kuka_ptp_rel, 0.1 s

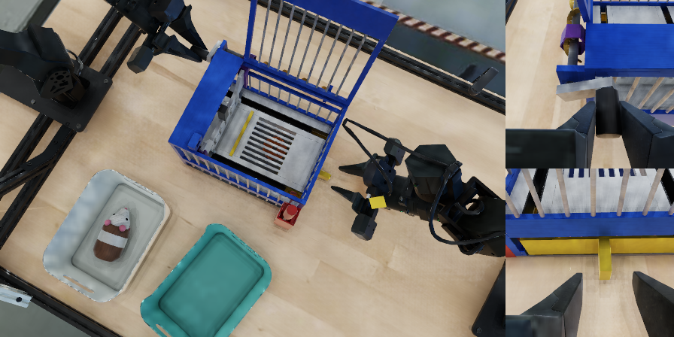R joints -19 100 28 31 -17 -13, 77 -86 41, -3 78 -62, 100 3 -1, 33. L joints 57 59 30 -26 39 42, 141 234 138, 2 -77 -64, -100 -3 0, 16. Camera -119 -3 732, 20 10 -97, 45 -89 0

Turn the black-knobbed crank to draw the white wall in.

R: GRIP(34.0)
L: PTP_REL {A1 1.58, A2 2.21, A3 2.27, A4 -1.38, A5 0.86, A6 1.73}
L: GRIP(8.2)
